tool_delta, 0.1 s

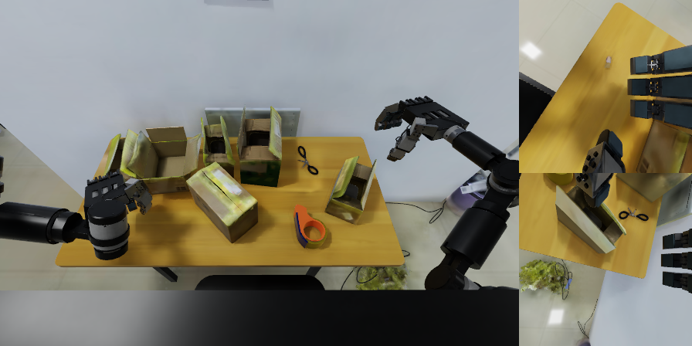R 426 588 527, -7 98 -17, -40 -19 -90, 114, tips -111 -40 144, -162 -174 131, -136 -195 131, -109 -214 123. L -397 726 376, 20 94 -27, -92 28 29, 41, tips -111 65 131, -108 112 132, -83 130 132, -61 149 124. Base. Head 0 54. Camera 860, 0 81 58, 100 0 0

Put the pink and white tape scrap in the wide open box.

R500500500500500500500t499500500i500500500m500500500r500500500 L539534521493493481499t500500500i500500500m499501500 B500500500 E500500
